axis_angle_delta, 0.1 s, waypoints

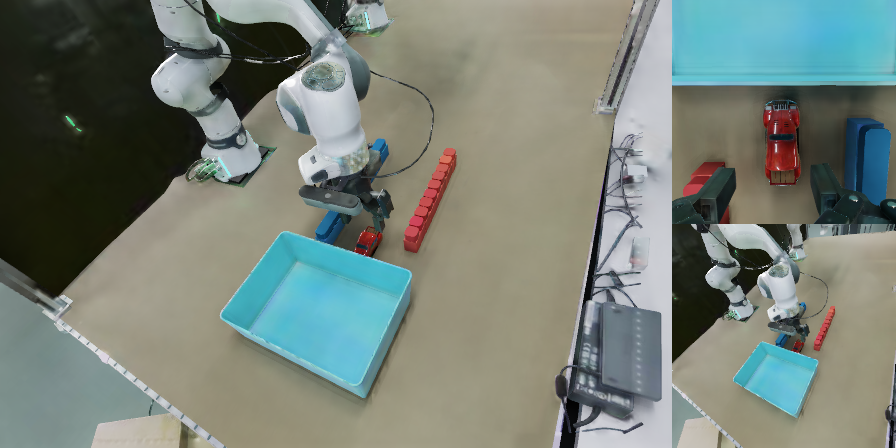R 565 -177 99, 1 3 -100, -100 -3 -1, 63. Camera 894 -628 724, -46 51 -73, 86 47 -21

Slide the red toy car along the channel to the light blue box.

position: -1.0 0.0 0.4; rotation: -0.94 0.29 -0.15 1.7; gripper: 6.4
